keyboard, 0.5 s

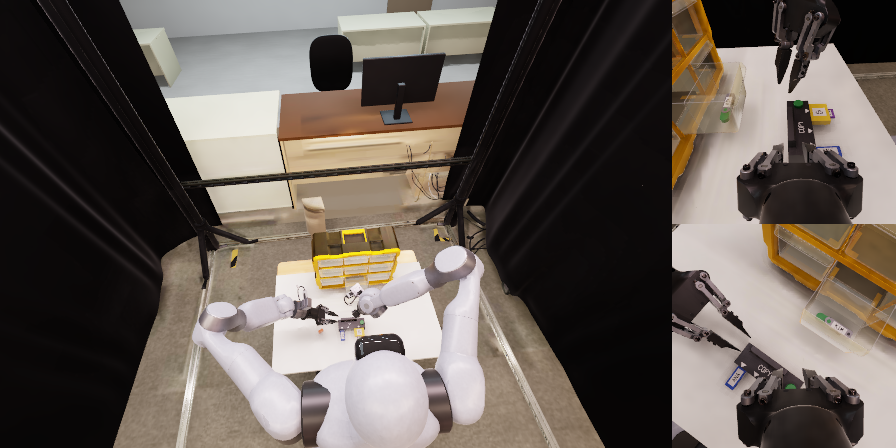R 62 1275 503, -14 96 24, 76 -5 64, 29. L -35 1316 489, 76 65 5, 7 0 -100, 27. Camera 1383, -2 78 63, 100 3 0

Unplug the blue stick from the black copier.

R> a26 f24 s45 i1 e19 j3
